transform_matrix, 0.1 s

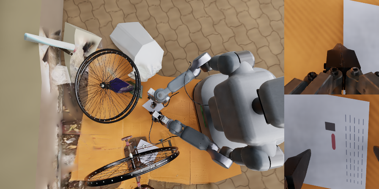R 339 -175 19, 5 5 -100, -75 -66 -7, 75. L 403 -114 11, 51 -52 -69, -72 -70 0, 0. Camera 484 -5 1532, -3 -17 -98, -98 19 0
right matrix: 0.665 -0.745 0.053 0.339 -0.747 -0.663 0.048 -0.175 -0.001 -0.071 -0.997 0.019; gripper: 0.075
left matrix: 0.478 -0.717 0.508 0.403 -0.493 -0.697 -0.520 -0.114 0.727 -0.002 -0.687 0.011; gripper: 0.000

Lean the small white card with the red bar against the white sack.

right matrix: 0.666 -0.745 0.052 0.339 -0.746 -0.664 0.048 -0.174 -0.001 -0.070 -0.998 0.018
left matrix: 0.476 -0.719 0.506 0.401 -0.495 -0.695 -0.522 -0.115 0.727 -0.002 -0.687 0.009
